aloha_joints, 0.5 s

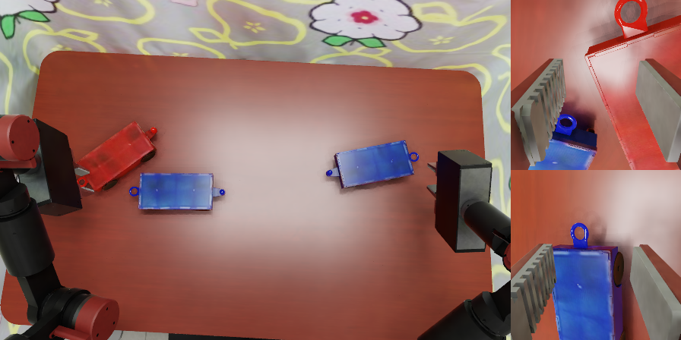R joints 116 -116 -69 -117 -29 101 54, 405 -334 111, 45 -10 -89, -89 -8 -45, 37. L joints -118 -108 93 -101 13 131 -110, 408 330 86, -3 -8 -100, 95 29 -5, 36. Camera 294 2 805, 18 0 -98, -1 -100 0
[-2.054, -1.890, 1.624, -1.761, 0.232, 2.283, -1.919, 0.51, 2.019, -2.017, -1.202, -2.036, -0.509, 1.771, 0.946, 0.53]

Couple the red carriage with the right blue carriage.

[-2.059, -1.882, 1.628, -1.718, 0.297, 2.265, -2.000, 0.51, 2.219, -1.980, -1.205, -1.783, -0.651, 1.881, 0.976, 0.52]
